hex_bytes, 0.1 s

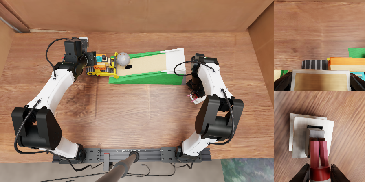R 318 762 243, 32 93 -21, 52 -35 -78, 22. L -254 694 435, 1 71 70, 100 0 -2, 63. Camera 850, 0 95 33, 100 0 0

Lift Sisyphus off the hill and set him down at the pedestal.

803809800800800800FFF800800800800800800C07
